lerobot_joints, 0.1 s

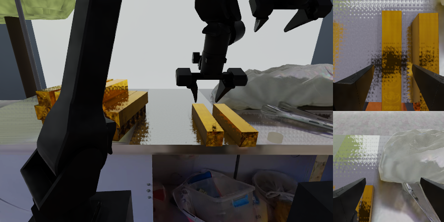R joints -1 70 75 -45 1 1, 352 -229 290, 77 -2 -64, -2 -100 0, 86. L joints -45 109 85 -52 -13 -41, 317 -42 93, 33 -1 -94, -4 -100 0, 58. Camera -177 107 231, 94 -6 -33, -6 -100 0
{"right_j1.pos": -0.7, "right_j2.pos": 69.8, "right_j3.pos": 74.7, "right_j4.pos": -44.5, "right_j5.pos": 0.5, "right_j6.pos": 0.6, "right_grip.pos": 100, "left_j1.pos": -45.4, "left_j2.pos": 109.1, "left_j3.pos": 85.3, "left_j4.pos": -51.9, "left_j5.pos": -13.1, "left_j6.pos": -41.3, "left_grip.pos": 68}

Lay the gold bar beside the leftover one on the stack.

{"right_j1.pos": -0.7, "right_j2.pos": 69.8, "right_j3.pos": 74.7, "right_j4.pos": -44.5, "right_j5.pos": 0.5, "right_j6.pos": 0.6, "right_grip.pos": 100, "left_j1.pos": -45.3, "left_j2.pos": 109.4, "left_j3.pos": 84.7, "left_j4.pos": -51.0, "left_j5.pos": -12.8, "left_j6.pos": -41.2, "left_grip.pos": 67}
